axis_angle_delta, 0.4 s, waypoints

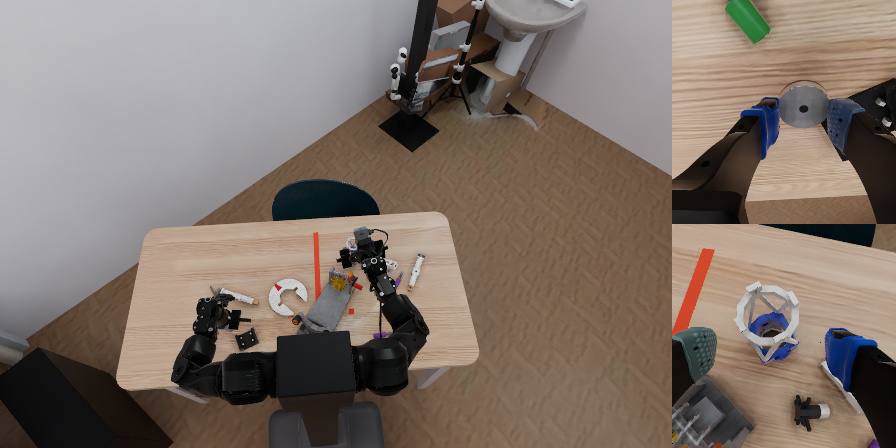R 437 -144 144, 69 14 -71, 20 -98 1, 73. L 240 291 44, 1 -1 -100, -14 -99 1, 33. Camera -162 -38 1334, 50 -3 -86, -8 -100 -1

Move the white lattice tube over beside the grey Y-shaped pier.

right position: 0.0 0.0 0.0; rotation: 0.38 0.41 0.83 0.1; gripper: 7.4
left position: -1.0 -2.1 0.9; rotation: 0.03 0.03 -1.00 24.7; gripper: 0.0
